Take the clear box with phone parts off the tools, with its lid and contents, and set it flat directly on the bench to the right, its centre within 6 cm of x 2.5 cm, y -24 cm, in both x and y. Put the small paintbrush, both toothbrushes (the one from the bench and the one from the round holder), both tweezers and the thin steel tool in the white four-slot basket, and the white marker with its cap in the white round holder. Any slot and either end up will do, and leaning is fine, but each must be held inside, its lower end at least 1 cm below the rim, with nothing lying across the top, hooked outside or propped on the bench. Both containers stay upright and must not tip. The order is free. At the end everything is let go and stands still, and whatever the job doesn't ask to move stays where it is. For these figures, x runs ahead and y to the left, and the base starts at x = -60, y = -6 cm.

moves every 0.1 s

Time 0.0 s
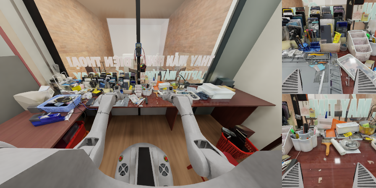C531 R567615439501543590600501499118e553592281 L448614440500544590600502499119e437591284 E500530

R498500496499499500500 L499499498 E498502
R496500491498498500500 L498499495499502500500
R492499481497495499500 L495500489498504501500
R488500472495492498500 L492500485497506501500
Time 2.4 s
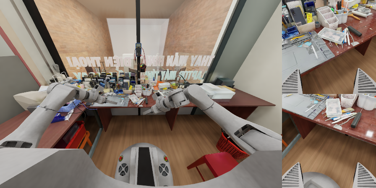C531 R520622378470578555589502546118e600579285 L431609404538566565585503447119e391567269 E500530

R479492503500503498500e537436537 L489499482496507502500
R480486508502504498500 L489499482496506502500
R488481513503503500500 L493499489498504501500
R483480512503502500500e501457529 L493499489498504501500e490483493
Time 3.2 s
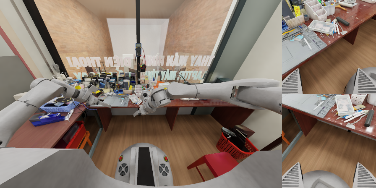C531 R502624373475582552590500543118e603545309 L426608393545572553576501435119e383553265 E500530

R472503492498501498500e473464528 L494499485497506501500
R461491498500501500500 L491499483497507502500
R474493500 L494499490499504501500
R477499496499500499500 L494499493499503501500
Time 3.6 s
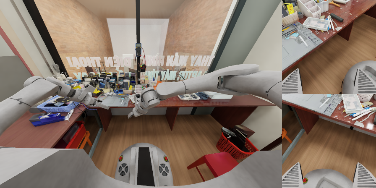C531 R491624371477583550591500542118e593536317 L423607388547574548571501429119e381548263 E500530

R474504492e469482515 L496500490498504500500e496483498
R470501494499500499500 L495499491498503501500e496482497
R477498496 L493500494
R483500496499500499500 L497500496499502500500
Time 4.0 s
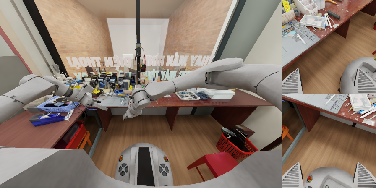C531 R482625368478585548591500542118e582532322 L422607385548576544568499427119e380543263 E500530

R486502496e480483506 L500500497
R487501498e482480506 L499498499
R487496500500499500500 L500498499
R490498499 L500499498500501500500e499492499
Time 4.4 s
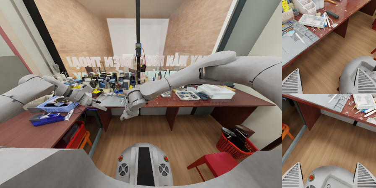C531 R477626367479586547591500542118e576526324 L421607384549576543567499426119e380542263 E500530

R492500498 L501499498e499491500
R492501498e486480503 L497500499
R493502498e484475503
R490494503501500500500
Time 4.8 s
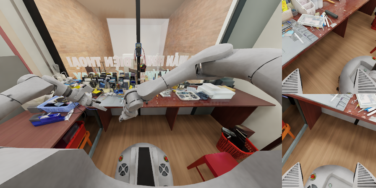C531 R475627366479586546591500542118e572521325 L421607383549576543567499426119e379540262 E500530

R493497501
R496499500e493489500
Re495489500
R498497502
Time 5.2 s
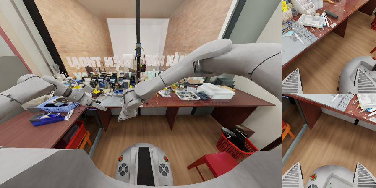C531 R474627365479586546591499542118e569518325 L421607383549576543567499425119e379540262 E500530

R500499501
hold
B505499500
B510497501
B515496501
B518495501
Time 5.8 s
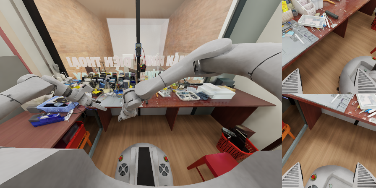C531 R474626366479586546591500542118e569518325 L421607384549576543567499426119e379540263 E500530

B520494502
B521493502
B521493502
B521493502
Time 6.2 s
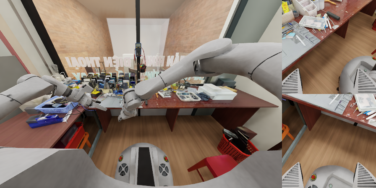C530 R473625366478586546590500544118e569517328 L420606383548576544569499427119e381539260 E500530

B521493502
B521493502
B521493502
B521493502
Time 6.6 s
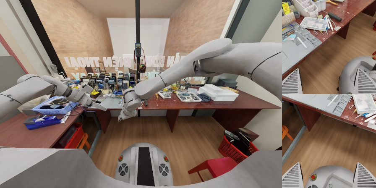C529 R469622366479586546590500543118e565513326 L416602382549576544568499427119e377536261 E500530

B522493502
B522493502
B522493502
B521493502
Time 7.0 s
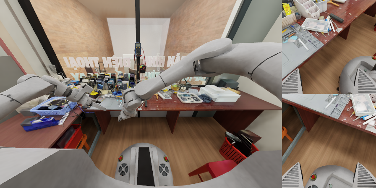C530 R475626367479586546590500543118e571517328 L423606385549576543568499426119e382539263 E500530

B521493502
B521493502
B521493503
B521493503
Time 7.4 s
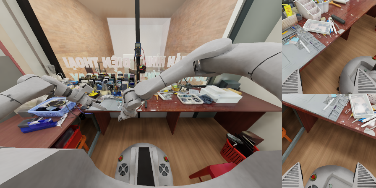C531 R468627369479586546591500542118e564519328 L415608386549576543567499426119e374541265 E500530

B521493502
B521493502
B521493502
B521493502
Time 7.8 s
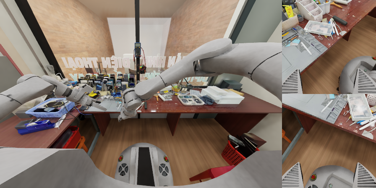C530 R471626367479586546590500543118e567518327 L419607384549576544568499426119e378540263 E500530

B521492502
B521492502
B521492502
B522493502
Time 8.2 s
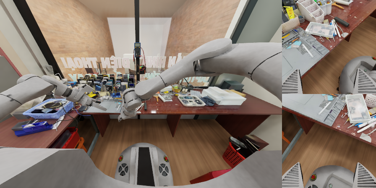C530 R470624366479586546591500542118e565515325 L417604383549576543567499426119e376538262 E500530

B522493502
B522493502
B521493502
B521493502
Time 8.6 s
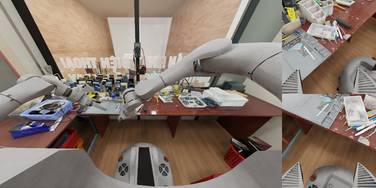C530 R469622367479586546591500542118e565513327 L417602385549576543567499426119e376535263 E500530

B521493502
B521493502
B521493502
B521493502
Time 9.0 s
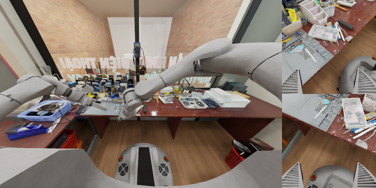C531 R476627367479586546591500542118e571518326 L423607384549576543567499426119e381541263 E500530

B521493502
B521493502
B521493502
B521493502
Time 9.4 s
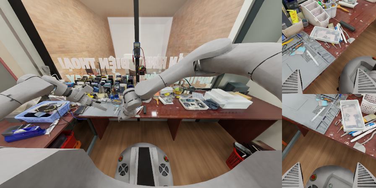C530 R469627367480586546591500541118e564518325 L416607385550576543566499425119e373540264 E500530

B521493503
B521493503
B521493502
B521492502
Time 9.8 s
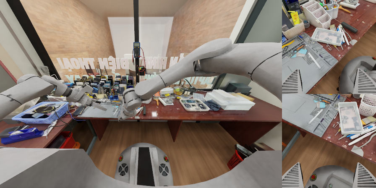C530 R472626368479586546591500542118e568518328 L419607386549576543567499426119e379540264 E500530

B521492502
B521492502
B522493502
B522493502
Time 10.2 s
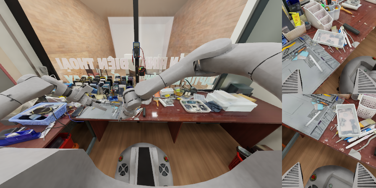C530 R473623368479586546591500542118e568514328 L420603386549576543567499426119e379537265 E500530

B522493502
B521493502
B521493502
B521493503
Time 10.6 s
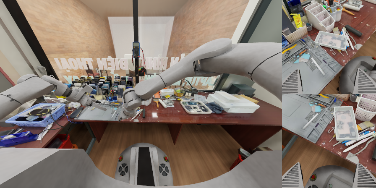C530 R467631364479586546590500543118e564523325 L415612382549576544568499426119e374545260 E500530

B521493503
B521493502
B521493502
B521493502
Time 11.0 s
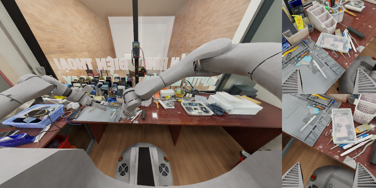C530 R471626368479586546591500542118e567518327 L419607385549576543567499426119e377540264 E500530

B521493502
B521493502
B521493502
B521492502
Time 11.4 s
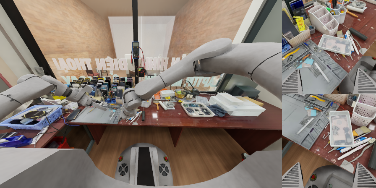C530 R471627365479586546591500542118e567519325 L419608383549576543567499426119e378541261 E500530

B521492502
B521492502
B521493502
B521493502
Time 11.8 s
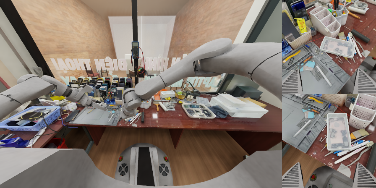C530 R471626367479586546590500543118e567517327 L418606384549576544568499426119e378539262 E500530

B521493503
B521493502
B521493502
B521493502
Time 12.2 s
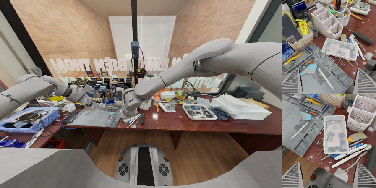C530 R472620365479586546590500543118e568512326 L420601383549576544568499426119e379534261 E500530

B521493502
B521493502
B521493502
B521493502
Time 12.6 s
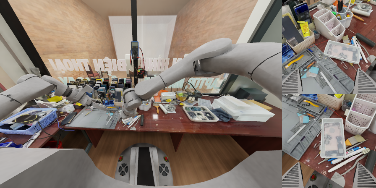C530 R471625368479586546591500542118e567516327 L419605385549576543567499426119e378539263 E500530

B521493502
B521493502
B521492503
B522492503
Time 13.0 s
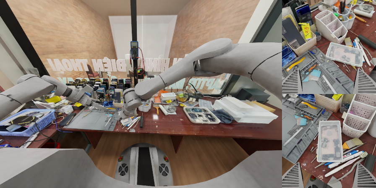C531 R471626365479586546591500542118e567518325 L419607383549576543567499426119e377540262 E500530

B522492502
B522493502
B521493502
B521493502
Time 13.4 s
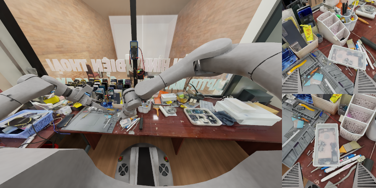C531 R473628366479586546591500542118e569520326 L420609384549576543567499426119e379542262 E500530

B516494502
B511495501
B507497501
hold
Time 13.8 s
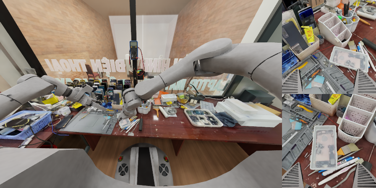C530 R478627364478586546590500544118e575518326 L425607381548576544569499427119e386540259 E500530

hold
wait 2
R497506503
R495511505
R491522508499500499500e479502500
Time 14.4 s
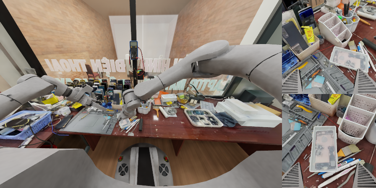C530 R477630366479587545590500543118e572520326 L425607381548576544569499427119e386540259 E500530

R487530511499500498500e471505500
R485521512
R487525509499500498500
R487531510
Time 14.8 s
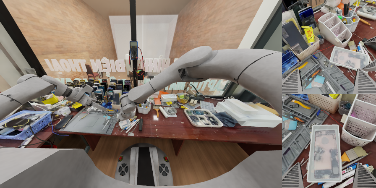C530 R472640372481587545590498543118e563524326 L425607381548576544569499427119e386540259 E500530

R488527507
R491523505e483514496
R492522507499499499500e484514496
R493514504
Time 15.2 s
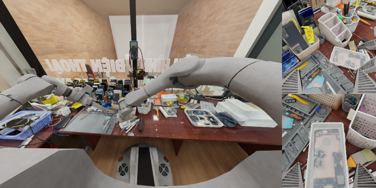C530 R469649375481588544590497543118e557530324 L425607381548576544569499427119e386540259 E500530

R497509500
R499505500
R499502499
R499501499500500500491
